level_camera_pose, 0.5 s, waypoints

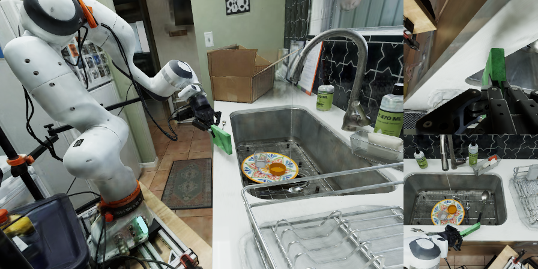R 5 335 685, 33 67 -66, 90 -1 44, 7. Camera 659, -6 43 90, 99 14 0
R501584421533567434590499544007

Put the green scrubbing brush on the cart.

R500592420533567434589500545000
